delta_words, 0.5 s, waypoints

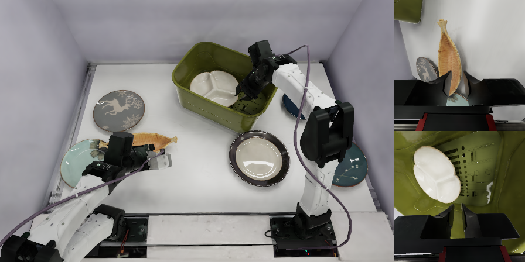R 168 723 570, -14 90 41, 72 38 -58, 20. L -185 785 346, 42 74 53, 17 51 -84, 32. Camera 854, 0 87 49, 100 0 0

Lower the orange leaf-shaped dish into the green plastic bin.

R right 46 up 71 near 51 tipnear 5 ccw 12 tipright 16 open 5 L left 1 down 37 away 27 ccw 2 close 1
